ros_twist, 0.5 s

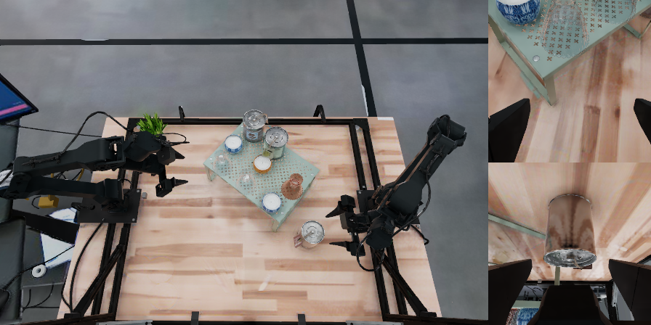R -102 -263 118, -3 69 -72, -100 -4 0, 80. L 56 206 221, 15 -69 -71, -98 -21 0, 79. Camera -312 11 1056, 43 0 -90, 1 -100 0

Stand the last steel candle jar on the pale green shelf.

right_twist: {linear: {x: -0.001, y: 0.087, z: -0.084}, angular: {x: 0.00, y: 0.00, z: 0.01}}
right_gripper: {position: 0.080}
left_twist: {linear: {x: 0.000, y: 0.000, z: 0.000}, angular: {x: 0.00, y: 0.00, z: 0.00}}
left_gripper: {position: 0.080}
